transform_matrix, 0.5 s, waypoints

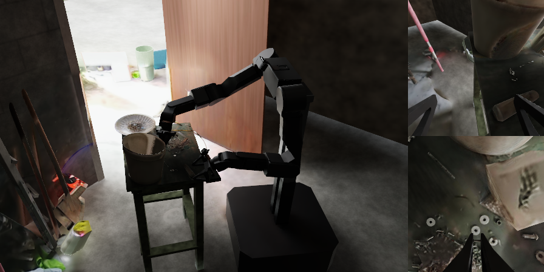R 594 -60 38, 20 36 -91, 92 -39 5, 9. L 445 216 74, 93 -3 -38, -3 -100 2, 99. Camera 542 1570 1211, -9 -82 -56, -99 11 0
right matrix: 0.333 0.921 0.201 0.594 0.849 -0.386 0.362 -0.060 0.411 0.050 -0.910 0.038; gripper: 0.009
left matrix: 0.377 -0.027 0.926 0.445 0.013 -0.999 -0.034 0.216 0.926 0.025 -0.376 0.074; gripper: 0.099

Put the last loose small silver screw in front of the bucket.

right matrix: 0.319 0.933 0.169 0.533 0.845 -0.361 0.395 0.027 0.430 0.017 -0.903 0.049; gripper: 0.004
